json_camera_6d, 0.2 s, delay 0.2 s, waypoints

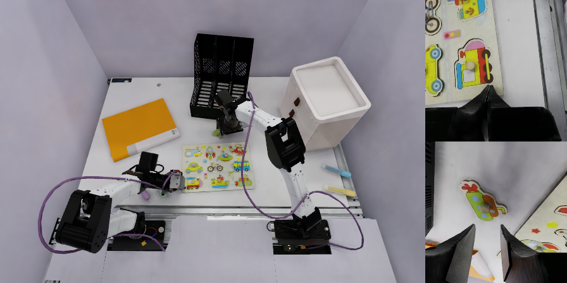R 37 -48 1093, -5 27 96, 26 93 -25, 31. L -117 186 974, 86 23 46, -4 92 -38, 0. Camera 957, -2 -50 -86
{"right": {"position": [0.037, -0.048, 1.093], "rotation": [0.963, -0.241, 0.119, 0.264, 0.932, -0.248], "gripper": 0.031}, "left": {"position": [-0.117, 0.186, 0.974], "rotation": [0.508, -0.309, -0.804, -0.040, 0.924, -0.380], "gripper": 0.000}}

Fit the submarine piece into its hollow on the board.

{"right": {"position": [0.039, -0.059, 1.090], "rotation": [0.970, -0.216, 0.107, 0.235, 0.947, -0.220], "gripper": 0.030}, "left": {"position": [-0.125, 0.194, 0.981], "rotation": [0.555, -0.324, -0.766, -0.029, 0.913, -0.407], "gripper": 0.000}}
